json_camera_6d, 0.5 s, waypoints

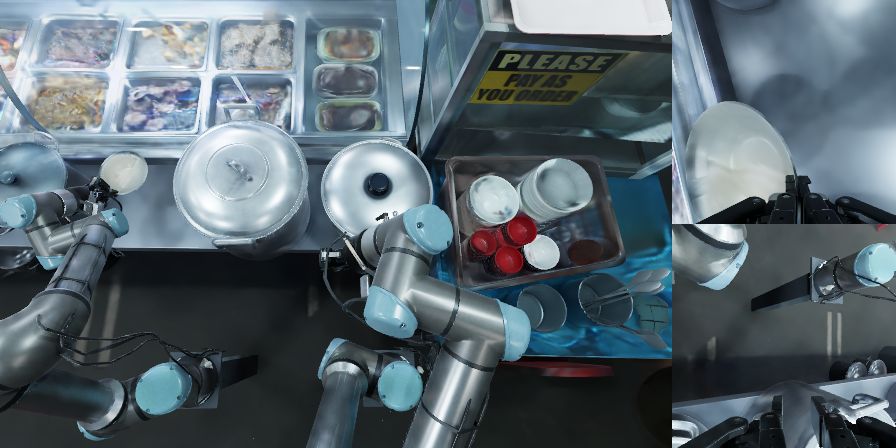R -11 89 802, -49 27 83, -87 -14 -47, 27. L -713 -99 1175, 15 -23 96, -30 91 27, 5. Camera 1242, 0 -30 -95
{"right": {"position": [-0.011, 0.089, 0.802], "rotation": [0.014, 0.954, -0.299, -0.870, -0.136, -0.475], "gripper": 0.027}, "left": {"position": [-0.713, -0.099, 1.175], "rotation": [0.940, 0.333, -0.070, -0.305, 0.915, 0.266], "gripper": 0.005}}

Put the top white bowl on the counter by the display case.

{"right": {"position": [-0.011, 0.089, 0.801], "rotation": [0.014, 0.954, -0.298, -0.870, -0.136, -0.474], "gripper": 0.026}, "left": {"position": [-0.745, -0.080, 1.251], "rotation": [0.960, 0.270, -0.080, -0.248, 0.944, 0.216], "gripper": 0.000}}
